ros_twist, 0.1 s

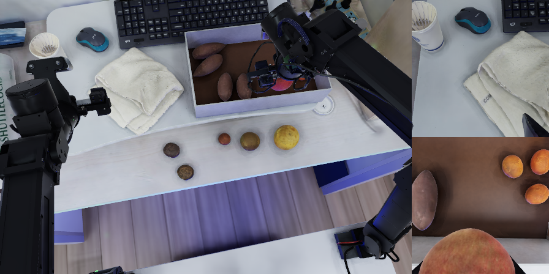R 394 -145 181, 29 -6 -96, 2 -100 7, 56. L 407 308 217, 75 -3 -67, -3 -100 0, 87. Camera 73 93 821, 31 -6 -95, -18 -98 1

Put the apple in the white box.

right_twist: {linear: {x: 0.270, y: -0.080, z: -0.087}, angular: {x: 0.03, y: -0.07, z: 0.33}}
right_gripper: {position: 0.051}
left_twist: {linear: {x: 0.000, y: 0.000, z: 0.000}, angular: {x: 0.00, y: 0.00, z: 0.00}}
left_gripper: {position: 0.087}
